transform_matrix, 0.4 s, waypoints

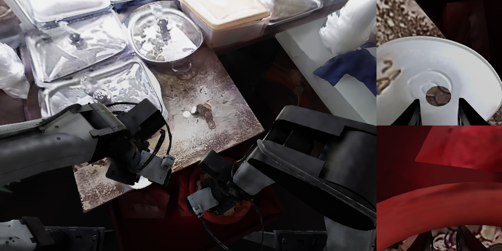R 114 -52 -127, -21 37 -91, 87 50 0, 23. L 180 139 31, -1 2 -100, -97 26 1, 34. Camera 56 -2 566, 42 1 -91, 2 -100 -1
right matrix: -0.453 0.866 -0.210 0.114 0.785 0.499 0.367 -0.052 0.423 0.001 -0.906 -0.127; gripper: 0.023
left matrix: -0.260 -0.966 -0.009 0.180 -0.966 0.259 0.018 0.139 -0.015 0.013 -1.000 0.031; gripper: 0.034

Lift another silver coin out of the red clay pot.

right matrix: -0.452 0.866 -0.214 0.117 0.790 0.500 0.355 -0.061 0.414 -0.009 -0.910 -0.094; gripper: 0.019
left matrix: -0.242 -0.970 -0.019 0.180 -0.970 0.242 -0.009 0.136 0.013 0.016 -1.000 0.066; gripper: 0.035
